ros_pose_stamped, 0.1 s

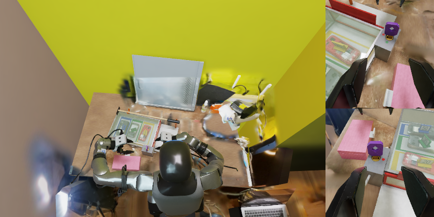R 229 88 117, -2 90 -44, 100 2 -2, 43. L 217 227 125, 8 -81 -58, -99 -14 5, 54. Camera -143 41 1156, 50 1 -87, -3 -100 -2
right_pose: {position: {x: 0.2286, y: 0.0883, z: 0.1169}, orientation: {x: -0.599, y: -0.601, z: -0.366, w: 0.383}}
right_gripper: {position: 0.0426}
left_pose: {position: {x: 0.2166, y: 0.2269, z: 0.1255}, orientation: {x: 0.679, y: -0.574, z: 0.330, w: 0.317}}
left_gripper: {position: 0.0539}

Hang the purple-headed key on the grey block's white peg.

right_pose: {position: {x: 0.2207, y: 0.0997, z: 0.1136}, orientation: {x: -0.595, y: -0.600, z: -0.369, w: 0.387}}
right_gripper: {position: 0.0436}
left_pose: {position: {x: 0.2219, y: 0.2339, z: 0.1326}, orientation: {x: 0.686, y: -0.570, z: 0.343, w: 0.295}}
left_gripper: {position: 0.0542}
